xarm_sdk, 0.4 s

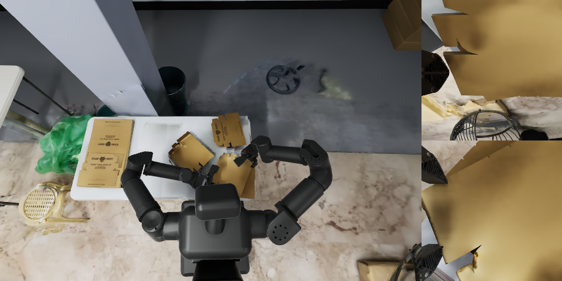R 358 -227 76, -10 -3 -99, 80 59 -9, 84. L 136 -84 89, -27 -69 -67, -30 -60 74, 0. Camera 64 12 1314, 33 0 -94, 0 -100 0
right.set_servo_cartesian([357.6, -227.1, 75.7, -174.5, -2.0, 126.4])
right.set_gripper_position(659)
left.set_servo_cartesian([136.1, -84.3, 88.8, 132.3, -2.5, -23.7])
left.set_gripper_position(0)

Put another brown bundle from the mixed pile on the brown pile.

right.set_servo_cartesian([348.3, -234.6, 62.9, -173.2, -3.7, 136.9])
right.set_gripper_position(649)
left.set_servo_cartesian([134.0, -139.2, 83.4, 128.7, -3.5, -12.2])
